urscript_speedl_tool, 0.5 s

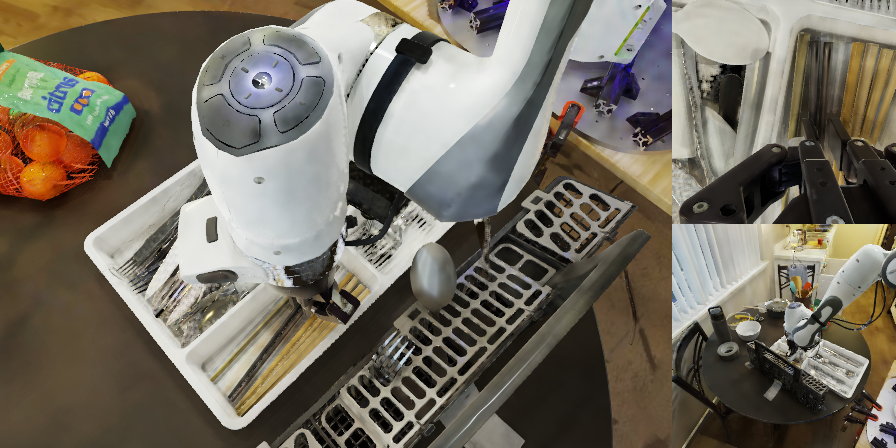R -34 513 165, 0 100 0, 81 0 -58, 15. Camera 536, 0 89 46, 100 0 0

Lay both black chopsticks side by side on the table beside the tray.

speedl(in_tool([0.000, -0.001, 0.021, 0.00, 0.00, 0.00]), a=5)
rq_move(209)
